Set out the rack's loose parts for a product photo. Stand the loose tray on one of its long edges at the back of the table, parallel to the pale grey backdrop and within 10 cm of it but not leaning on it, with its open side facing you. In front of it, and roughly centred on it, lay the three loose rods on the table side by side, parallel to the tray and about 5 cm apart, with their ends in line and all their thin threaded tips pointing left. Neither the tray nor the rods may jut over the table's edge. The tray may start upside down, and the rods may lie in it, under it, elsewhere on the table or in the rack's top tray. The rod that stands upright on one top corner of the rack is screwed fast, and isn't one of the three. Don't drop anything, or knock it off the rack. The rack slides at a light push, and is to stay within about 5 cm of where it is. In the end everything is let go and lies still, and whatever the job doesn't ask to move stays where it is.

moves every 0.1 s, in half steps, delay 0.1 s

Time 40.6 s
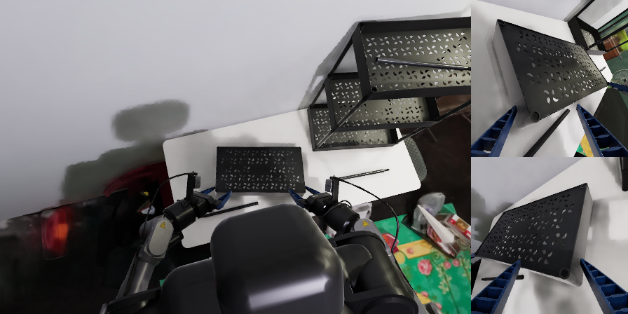C576 R556771289443558558580557521084e604688198 L488770288566553553572437473084e427709193

R469478507504494501500 L485478494506496499500
R478486503 L495486497
R476486503504496501500 L493488497504498497500
R472486504504496501500 L489482496504498497500
R467482507507494503500 L483482494504496499500
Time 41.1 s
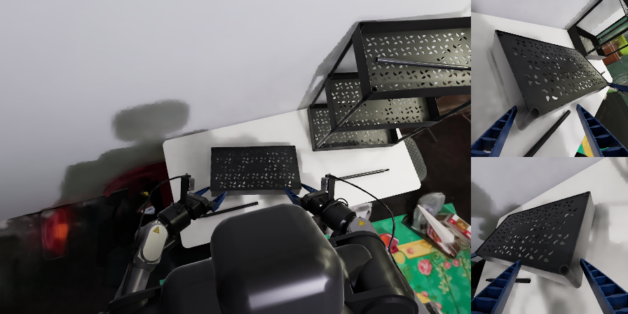C576 R552767291442556559579556525084e604688198 L483767288564551558573438473084e426707189

R467482509507492503500 L483482496506496499500
R471484506504494501500 L487484496
R471484506504494501500 L487484496504498499500
R469484507504494501500 L487484496506498499500
R467484509504494501500 L485484496506496497500
